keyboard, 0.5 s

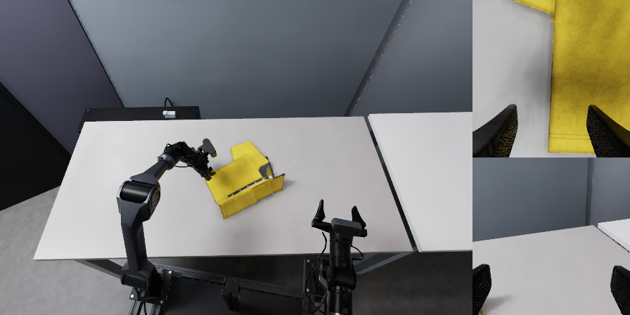R 323 803 322, 17 8 98, 98 8 -18, 100. L -120 962 567, 42 88 23, 49 0 -87, 57. Camera 1013, 0 84 54, 100 1 0

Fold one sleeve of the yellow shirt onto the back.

L> x3
